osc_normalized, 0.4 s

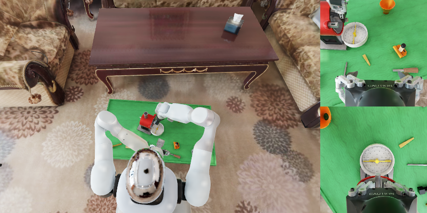R 523 19 334, 9 23 -97, -94 33 -1, 14. L 314 -39 350, 42 -11 -90, -28 -96 -1, 101. Camera -85 -34 1651, 51 2 -86, 8 -100 2

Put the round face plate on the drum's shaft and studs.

[0.003, -0.003, 0.012, 0.004, -0.002, -0.002, 0.29, 0.000, 0.000, 0.000, 0.000, 0.000, 0.000, -1.00]
